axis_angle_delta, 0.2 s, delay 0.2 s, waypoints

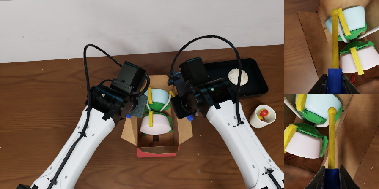R 379 -144 218, 34 11 -93, 33 -95 1, 14. L 392 11 236, 41 -20 -89, -38 -92 3, 14. Camera 69 3 896, 47 -3 -88, -8 -100 -1

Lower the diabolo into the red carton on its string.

right position: -0.3 0.1 -0.1; rotation: 0.94 -0.29 0.19 1.1; gripper: 0.0
left position: 0.2 0.6 -1.5; rotation: 0.73 0.66 -0.16 2.6; gripper: 0.0
